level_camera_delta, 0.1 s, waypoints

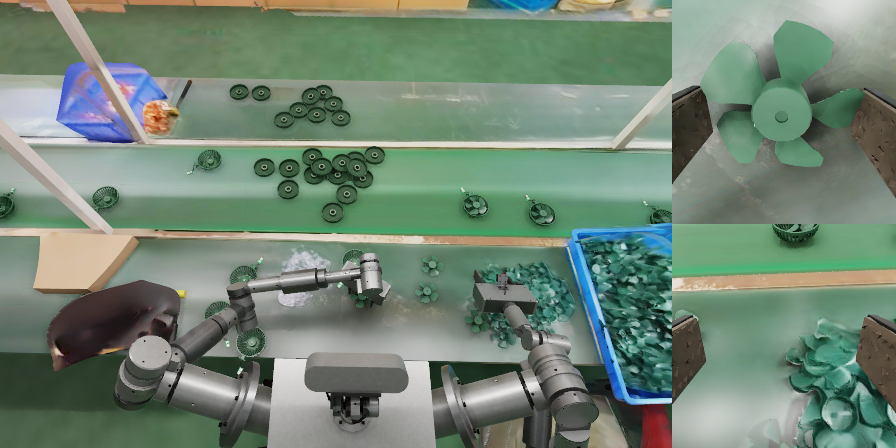R 483 1188 457, 2 61 79, 100 2 -4, 78. L 92 1285 424, 0 100 0, 85 0 -53, 72. Camera 1315, 1 88 47, 100 -1 0

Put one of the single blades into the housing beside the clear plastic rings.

R500500500500500500500 L500481500500499500497
